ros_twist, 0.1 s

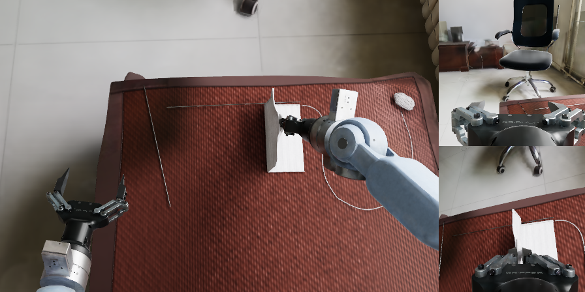R 677 -165 94, 54 32 -78, 0 -92 -38, 8. L 534 213 200, 95 -14 -28, -15 -99 -2, 103. Camera 109 -5 1267, 40 -1 -92, -4 -100 0

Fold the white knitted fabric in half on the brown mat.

right_twist: {linear: {x: -0.005, y: -0.094, z: -0.082}, angular: {x: 0.36, y: 0.02, z: -0.02}}
right_gripper: {position: 0.000}
left_twist: {linear: {x: 0.000, y: 0.000, z: 0.000}, angular: {x: 0.00, y: 0.00, z: 0.00}}
left_gripper: {position: 0.103}
